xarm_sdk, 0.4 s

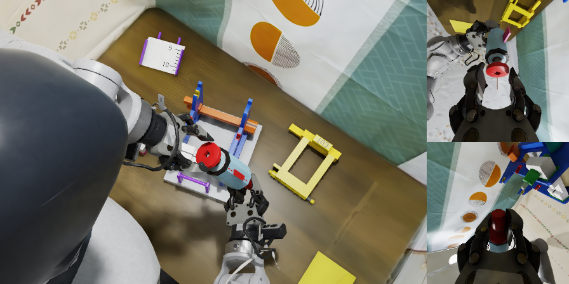R 350 -136 203, 87 47 -15, -48 72 -51, 26. L 305 -53 359, 27 -65 -71, 95 31 8, 47. Camera 113 -203 1105, 28 19 -94, 55 -83 0
right.set_servo_cartesian([350.2, -135.7, 203.1, -106.9, 58.1, -76.3])
right.set_gripper_position(183)
left.set_servo_cartesian([305.1, -53.0, 358.7, 173.5, 44.4, 103.7])
left.set_gripper_position(333)

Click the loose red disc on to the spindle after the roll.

right.set_servo_cartesian([350.2, -135.7, 202.8, -107.0, 58.1, -76.4])
right.set_gripper_position(0)
left.set_servo_cartesian([304.5, -54.5, 355.7, 173.8, 44.3, 104.0])
left.set_gripper_position(24)
